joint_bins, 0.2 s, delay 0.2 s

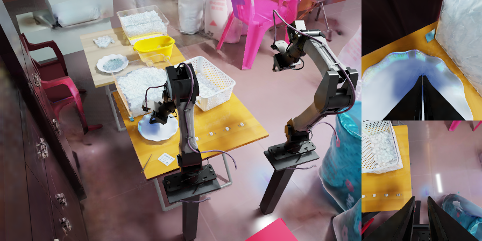R joints -12 68 72 -65 -7 -12, 274 -268 259, 48 2 -87, 3 -100 -1, 23. L joints -6 112 56 -19 -38 -67, 364 295 23, 26 59 -77, 91 -41 -1, 1. Camera -559 448 991, 66 -21 -72, -31 -95 -1

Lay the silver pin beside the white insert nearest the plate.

128 128 128 128 128 128 66 128 129 130 121 127 128 0
